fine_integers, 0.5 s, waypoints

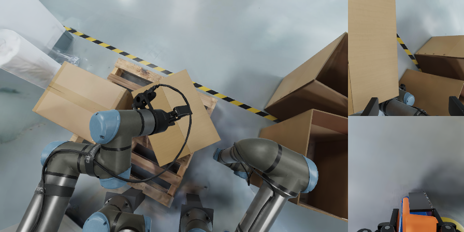R 389 -481 44, 0 0 -100, -94 -35 0, 42. L 463 -81 727, 33 -55 -77, 39 -66 64, 88. Camera 335 -105 1322, 21 9 -97, 13 -99 -6
38883,-48124,4396,-25802,17870,60,4160,46297,-8060,72703,23754,6431,2385,8760

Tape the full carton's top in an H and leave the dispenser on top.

38839,-48124,5393,-25803,17891,55,129,46286,-8062,72711,23756,6429,2389,8760
